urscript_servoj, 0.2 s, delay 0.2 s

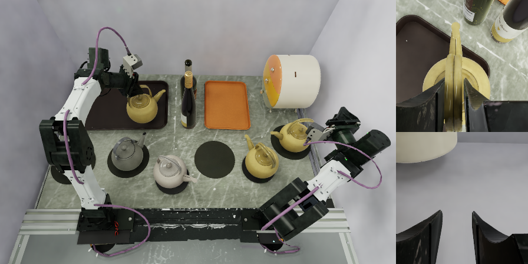R joints -56 64 43 9 -61 -100, 296 -512 289, 99 9 -9, 9 0 100, 34. L joints -1 107 96 -38 44 36, 464 200 206, 47 -69 -55, -81 -59 5, 18. Camera -171 -6 925, 52 -3 -85, -1 -100 3
servoj([-0.9757, 1.1228, 0.7578, 0.1534, -1.0651, -1.7522]) # right
rq_move(154) # right
servoj([-0.0259, 1.8698, 1.6707, -0.6674, 0.7697, 0.6244]) # left
rq_move(202) # left

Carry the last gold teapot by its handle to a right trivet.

rq_move(155) # right
servoj([-0.0161, 1.8401, 1.7021, -0.6833, 0.7962, 0.6270]) # left
rq_move(255) # left
